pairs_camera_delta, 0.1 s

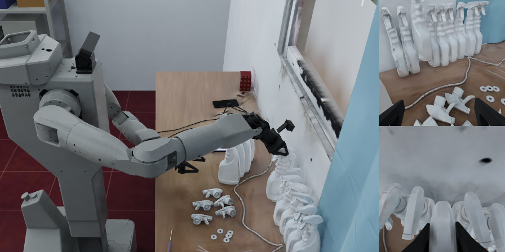R 378 102 1792, 68 53 51, 18 55 -82, 27. L 43 166 1911, 91 34 -24, -40 55 -73, 75. Base. Camera 1404, 0 -83 -56

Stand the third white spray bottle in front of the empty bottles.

R: position x=-30 y=+4 z=-4 rotation rx=-0.2 ry=+0.0 rz=+0.2 grip=-27 | L: position x=+12 y=+20 z=-7 rotation rx=+0.3 ry=+0.6 rz=-1.7 grip=+2 | base forward=+0 left=+0 turn_left=+0.0
